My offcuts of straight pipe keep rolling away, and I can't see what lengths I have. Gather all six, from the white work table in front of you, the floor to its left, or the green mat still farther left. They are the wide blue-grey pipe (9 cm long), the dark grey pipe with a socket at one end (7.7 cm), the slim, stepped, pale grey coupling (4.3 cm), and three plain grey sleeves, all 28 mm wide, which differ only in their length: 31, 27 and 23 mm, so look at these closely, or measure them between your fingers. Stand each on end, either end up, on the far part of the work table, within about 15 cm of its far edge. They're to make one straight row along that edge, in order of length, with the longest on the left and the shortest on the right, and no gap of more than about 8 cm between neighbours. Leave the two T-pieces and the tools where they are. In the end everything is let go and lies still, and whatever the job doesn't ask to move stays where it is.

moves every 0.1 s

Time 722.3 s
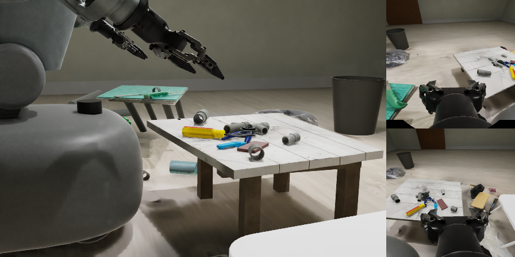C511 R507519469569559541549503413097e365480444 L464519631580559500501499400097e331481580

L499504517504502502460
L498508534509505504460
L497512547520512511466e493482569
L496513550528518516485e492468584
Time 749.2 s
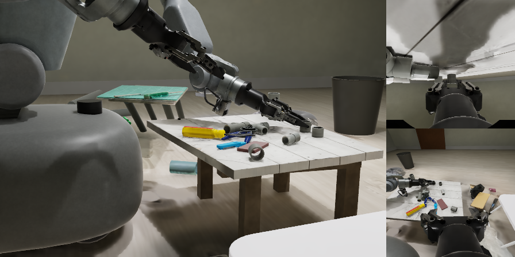C511 R507519469569559541549503413097e365480444 L574556546584537460543500590028e476453615

L500502502
L499502502
L499502501
L499502501
L499502501
L499501501500500500523
L500500500500500500523
L491492505500500500517
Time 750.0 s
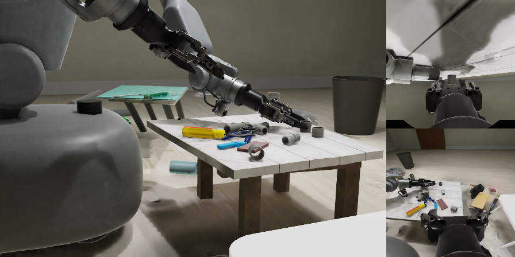C511 R507519469569559541549503413097e365480444 L573556547584538461542500591048e475453616

L482484511e489490528
L467485528500500502519e481485544
L456489540499500504518
L452496546500500508512
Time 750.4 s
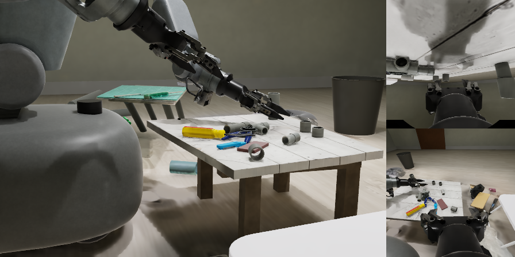C511 R507519469569559541549503413097e365480444 L559553561582542461542501591066e468446632

L452501549501500512500
L454501549501500513500e466472544
L455501551502500513500e462474541
L455500550502499513500
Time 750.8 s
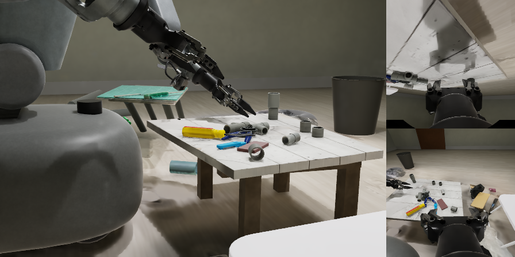C511 R507519469569559541549503413097e365480444 L539555583573558464541506591067e454435649

L457497550502499512500
L455498550502499513500
L455499551503498513500
L455507548505497512500
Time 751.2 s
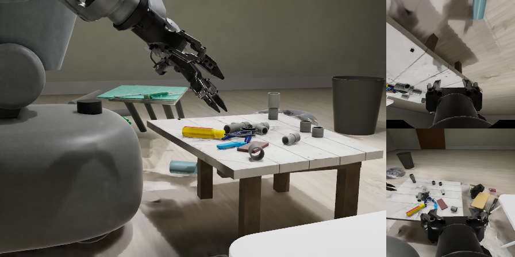C511 R507519469569559541549503413097e365480444 L521557605561573469537509593067e440424659

L454516545506497512500
L455527541506497512500
L459533540507497512500
L459540539508497512500
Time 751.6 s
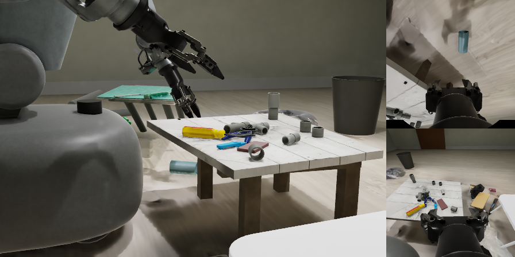C511 R507519469569559541549503413097e365480444 L502569622547585479531506595067e435423661

L459543539508496512500
L462545536507497511500
L467544534507498508500
L478540525504499505500
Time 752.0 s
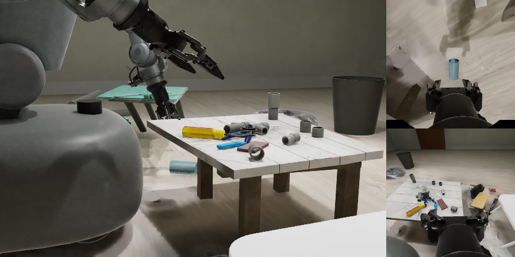C511 R507519469569559541549503413097e365480444 L486587636535593489527501596067e438430660

L489535517502499502500
L501518509
L504504503
L506498499
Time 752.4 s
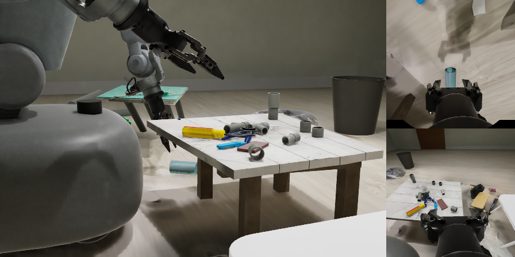C511 R507519469569559541549503413097e365480444 L484595640534594491526500597067e440436659

L505498498
L505498498
L505498498
L504499499
L503499499
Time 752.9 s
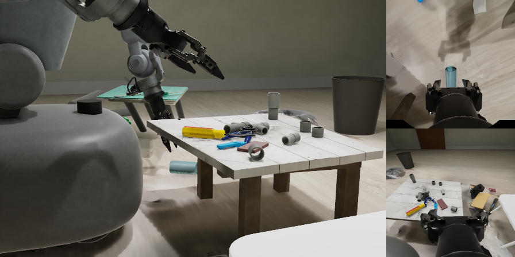C511 R507519469569559541549503413097e365480444 L484594639534594491526500597067e440436659

hold
hold
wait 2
L507514498
L514529496
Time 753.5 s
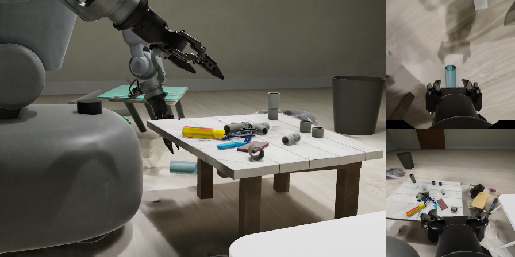C511 R507519469569559541549503413097e365480444 L486596639535593491526500597067e441437658

L516538495
L516539499e524535475
L512531501e522527477
L506522503
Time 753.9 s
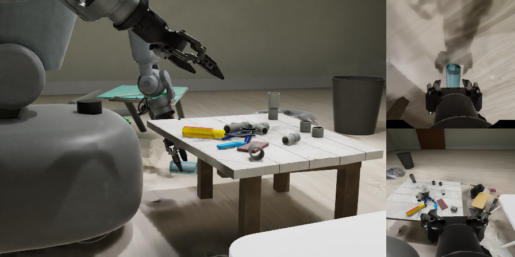C511 R507519469569559541549503413097e365480444 L494611636535593490526501597067e450451649

L499512505501500501470
L498505502500500501470
L499501501500500500479
L498501500500500500494
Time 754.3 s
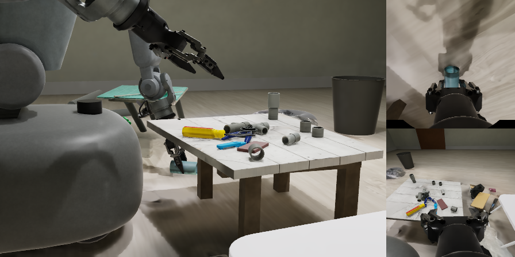C511 R507519469569559541549503413097e365480444 L494612637535593490526500597044e451453647

L497502500500500500493
L497502500500500501493
L497493500
L497485500
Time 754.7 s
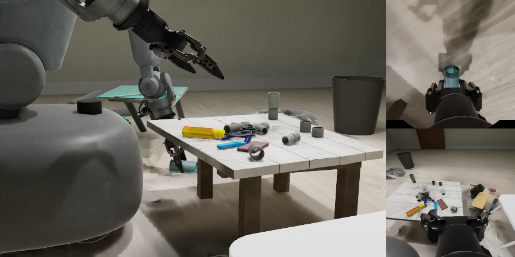C511 R507519469569559541549503413097e365480444 L494611636534593490526501597044e451451648

L499479501500500500504e507477502
L499477501500500500490e509476501
L498486499
L498496499500500500504
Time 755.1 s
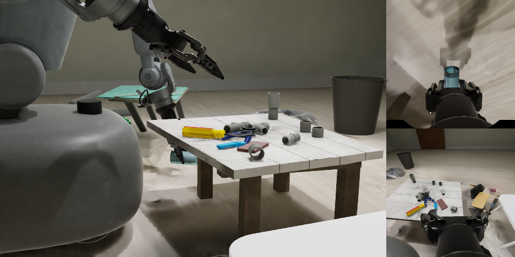C511 R507519469569559541549503413097e365480444 L494604636535593490526501597044e453444648

L497500501
L498500502501500500490
L498500502
L499500501500500500504
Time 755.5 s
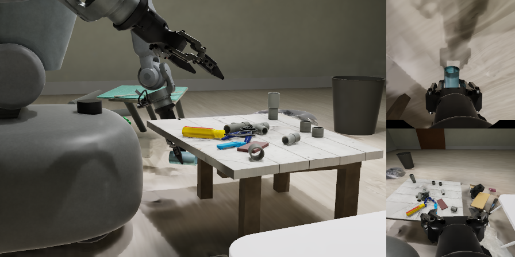C511 R507519469569559541549503413097e365480444 L493604637534593491526500597044e453444648

hold
L500500501500500500490
hold
L500500501500500500504
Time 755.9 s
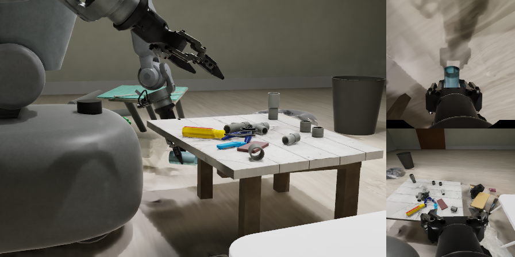C511 R507519469569559541549503413097e365480444 L493604637534593490526500597044e453443649

L505485499497496500500
L509470496494491499500
L518462491486480498500
L521463485478471499500
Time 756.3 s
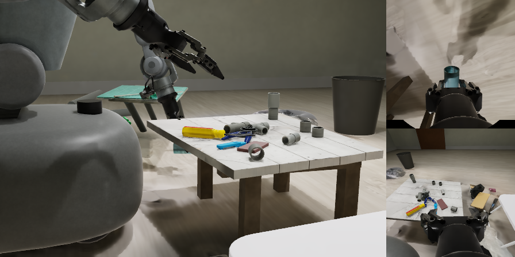C511 R507519469569559541549503413097e365480444 L497593635538591485504515599044e447437654

L524465487475468499500
L525467487474469500500
L524469488473469502500e480495511
L526468489472470502500e484496508
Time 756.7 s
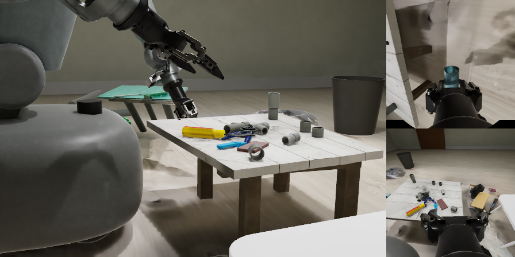C511 R507519469569559541549503413097e365480444 L507580630546584470460550577044e436434661

L527468491472471503500
L526469492472471504500
L527470490472471505500
L526471489472472506500
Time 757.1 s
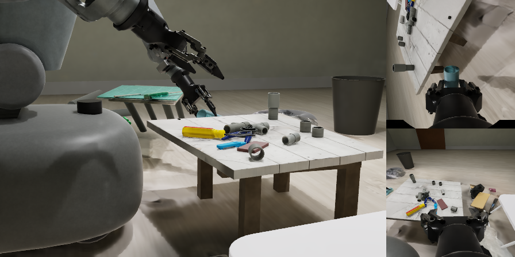C511 R507519469569559541549503413097e365480444 L518567626556572460431568526044e430434664

L527471489472472506500e498499501
L527472488471472506500e500499500
L527473485471474505500
L529473483470474504500
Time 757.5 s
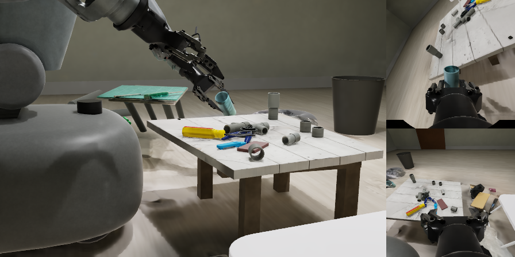C511 R507519469569559541549503413097e365480444 L530555623568560458427560467044e429435664

L529476483469475505500
L531477482468476505500e511505496
L534479481467478504500e517507493
L533483479467480504500
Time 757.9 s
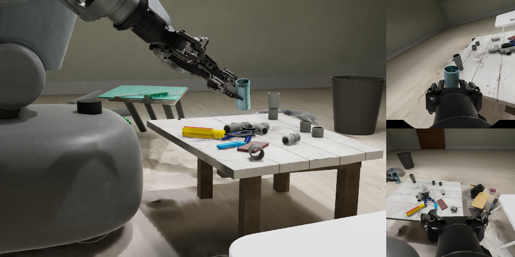C511 R507519469569559541549503413097e365480444 L543546617580545460445526421044e432438662

L536489482472484503500
L539493480476488502500
L531505485486493500500e528516483
L520517490495498499500e528514482
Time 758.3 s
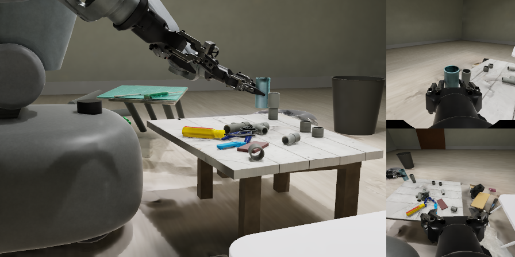C511 R507519469569559541549503413097e365480444 L556545610585535461458500409044e440445657

L507521496
L502515501
L500508501
L500503498e505499497
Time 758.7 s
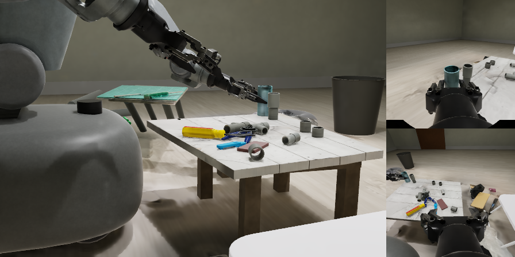C511 R507519469569559541549503413097e365480444 L558550610585535461458500409044e444448654

L500501498e505498498
L499502497
L499502497
L499501497
L499501498
L499501498
L499501498
hold
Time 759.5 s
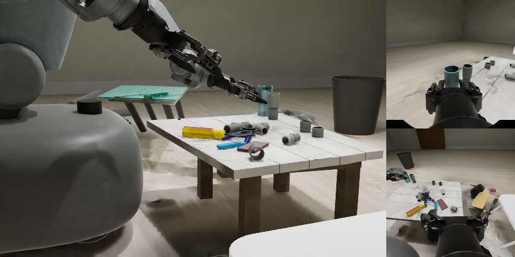C511 R507519469569559541549503413097e366480442 L558550610585535461458500409044e445448654

hold
hold
R510509498498493501460 L499500500500500500522
R520518496496486503460 L500500500500500500522
R529525492494473503464e569491419 L493492505500500500517
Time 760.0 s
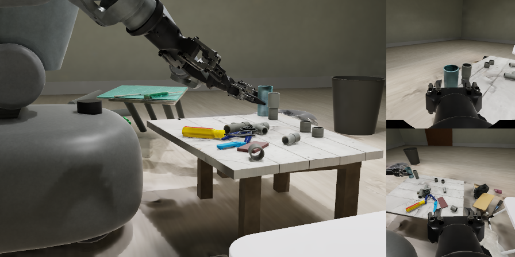C511 R512524469561562550562502422064e377480431 L557550609584536460457500410063e443446654

R532528491493463503483e591478411 L486485509500499499505
R534533487491460503494 L474476522501493504500e477465520
R533534489492461502500 L465471527502489510500e465452525
R528536492493462503500 L463468530502483515500
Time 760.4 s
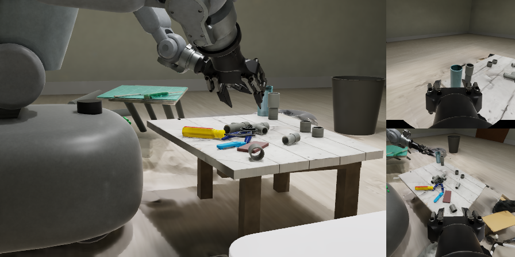C511 R525534468525567570595498468054e416473405 L545542621584546473470500405066e433434662

R524538494493464504500 L463472530502478518500
R515536498495474503500 L467472526501478517500
R505535505497482503500e550503511 L470473526501478517500
R499522508500491503500e527499505 L476478523501484512500
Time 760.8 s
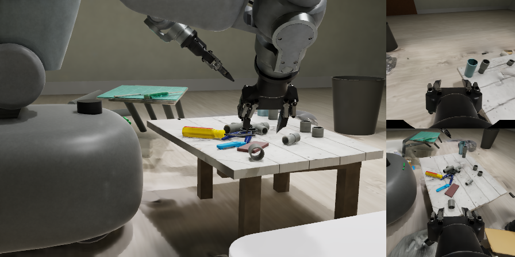C511 R531546469499570571600499503054e445470404 L531534635573568501502500400066e418422667

R497510501500498502500 L482479518501491505500
R498504496 L490489513500495502500
L498495504
L502497501
